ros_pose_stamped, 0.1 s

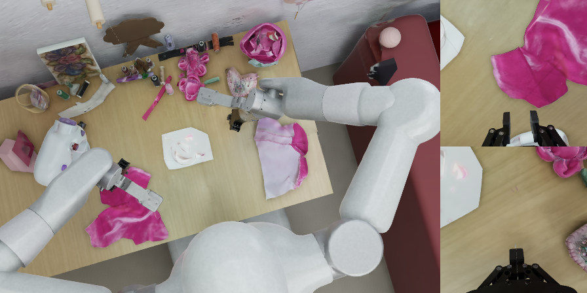R 387 -112 61, 14 29 -95, 86 -51 -3, 0. L 313 228 125, 0 0 -100, -66 75 0, 24. Camera 149 -8 1484, 12 -3 -99, -30 -95 0
right_pose: {position: {x: 0.3874, y: -0.1117, z: 0.0615}, orientation: {x: -0.858, y: -0.487, z: -0.133, w: 0.094}}
right_gripper: {position: 0.0000}
left_pose: {position: {x: 0.3134, y: 0.2278, z: 0.1251}, orientation: {x: -0.351, y: 0.936, z: -0.001, w: 0.001}}
left_gripper: {position: 0.0243}

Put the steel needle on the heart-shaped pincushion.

right_pose: {position: {x: 0.4024, y: -0.1186, z: 0.0642}, orientation: {x: -0.816, y: -0.557, z: -0.116, w: 0.101}}
left_pose: {position: {x: 0.3134, y: 0.2279, z: 0.1251}, orientation: {x: -0.351, y: 0.936, z: 0.000, w: 0.001}}
left_gripper: {position: 0.0244}
